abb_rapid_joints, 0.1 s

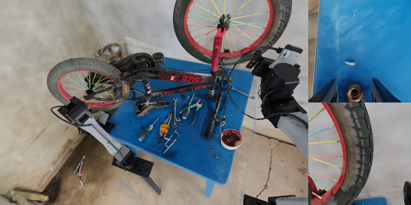R joints 25 83 68 18 24 13, 451 -177 491, 100 2 5, 3 -97 -26, 97. L joints 73 127 54 -9 41 77, 204 602 17, 66 -9 -75, -13 -99 0, 36. Camera -149 -37 960, 50 35 -79, 36 -92 -18
T_ROB_R: MoveAbsJ [25.0,82.5,67.8,18.0,23.7,13.4], vmax, fine, tool0;
T_ROB_R: g_MoveTo 97.1;
T_ROB_L: MoveAbsJ [73.1,126.8,54.1,-9.0,41.0,77.0], vmax, fine, tool0;
T_ROB_L: g_MoveTo 36.3;

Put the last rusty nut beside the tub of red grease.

T_ROB_R: g_MoveTo 97.8;
T_ROB_L: MoveAbsJ [73.1,126.8,54.1,-8.9,41.0,77.0], vmax, fine, tool0;
T_ROB_L: g_MoveTo 34.4;
